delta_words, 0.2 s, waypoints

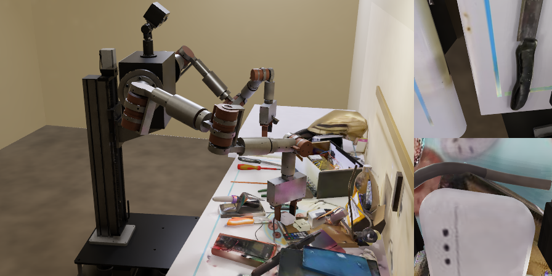R 283 825 1458, 0 100 0, 86 0 52, 60. L 290 727 2080, -1 100 -1, -39 -1 -92, 72. Base. Camera 869, 0 34 94, 100 0 0

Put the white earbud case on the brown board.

R up 8 near 2 tipaway 0 close 1 L right 0 tipaway 0 open 1 B500500500
